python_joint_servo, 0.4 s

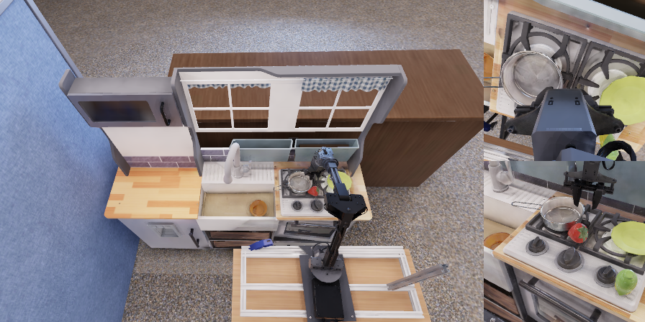R joints -2 16 7 4 67 -22, 344 8 82, -3 7 -100, 33 -94 -7, 29. Camera -212 242 1057, 53 5 -84, 4 -100 -3
arm.servo_j([-0.030, 0.284, 0.130, 0.078, 1.168, -0.392])
arm.gripper.move(0.029)

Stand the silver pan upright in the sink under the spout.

arm.servo_j([-0.006, 0.319, 0.130, 0.071, 1.140, -0.393])
arm.gripper.move(0.028)
